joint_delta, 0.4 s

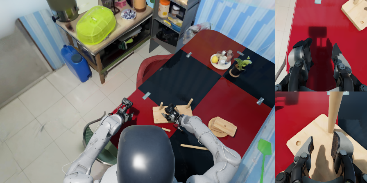R joints -31 -39 8 -71 -31 -26 -4, 528 -185 61, 53 71 -47, 79 -61 -4, 35. L joints 66 -72 -62 -111 65 1 -66, 476 67 171, 61 -40 -68, -55 -84 0, 36. Camera 21 13 1300, 48 0 -88, 2 -100 1

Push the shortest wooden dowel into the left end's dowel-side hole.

R623530474369574493875501 L511509491483498502499500
